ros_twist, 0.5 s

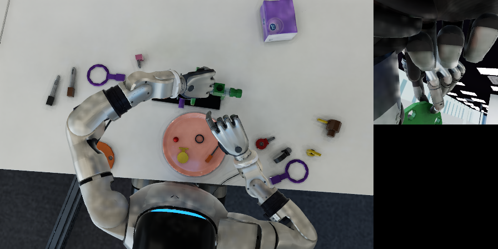R 247 -66 148, 65 42 -63, -42 -49 -77, 37, tips -14 -72 126, -14 -122 125, -1 -82 78, 13 -84 74, 29 -88 66. L 345 -9 135, 28 8 -96, 0 -100 -8, 8, tips 23 80 129, 20 101 128, 20 80 83, 32 82 74, 44 86 63. Camera 132 -11 899, 12 2 -99, 13 -99 0

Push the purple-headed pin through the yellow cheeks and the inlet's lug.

right_twist: {linear: {x: 0.007, y: 0.080, z: -0.066}, angular: {x: -0.39, y: -0.09, z: 0.18}}
right_gripper: {position: 0.040}
right_thumb: {thumb_x: 0.000, thumb_y: 0.000, thumb_z: 0.000}
right_index: {index_x: 0.000, index_y: 0.000, index_z: 0.000}
right_middle: {middle_x: 0.000, middle_y: 0.000, middle_z: 0.000}
right_ring: {ring_x: 0.000, ring_y: 0.000, ring_z: 0.000}
right_little: {little_x: 0.000, little_y: 0.000, little_z: 0.000}
left_twist: {linear: {x: 0.000, y: 0.000, z: 0.000}, angular: {x: 0.00, y: 0.00, z: 0.00}}
left_gripper: {position: 0.000}
left_thumb: {thumb_x: 0.000, thumb_y: 0.000, thumb_z: 0.000}
left_index: {index_x: 0.000, index_y: 0.000, index_z: 0.000}
left_middle: {middle_x: 0.000, middle_y: 0.000, middle_z: 0.000}
left_ring: {ring_x: 0.000, ring_y: 0.000, ring_z: 0.000}
left_little: {little_x: 0.000, little_y: 0.000, little_z: 0.000}
